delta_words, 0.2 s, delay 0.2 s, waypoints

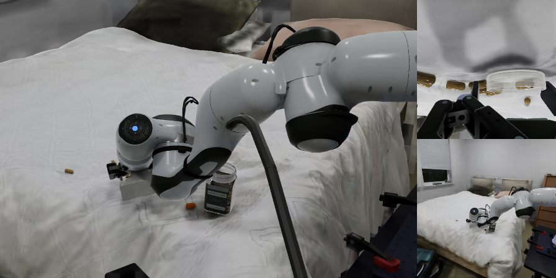R -194 667 1343, -12 66 74, -95 14 -27, 75. Camera 687, 0 39 92, 100 0 0

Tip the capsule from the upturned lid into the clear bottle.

R left 3 down 5 near 2 tipnear 1 tipleft 1 close 49
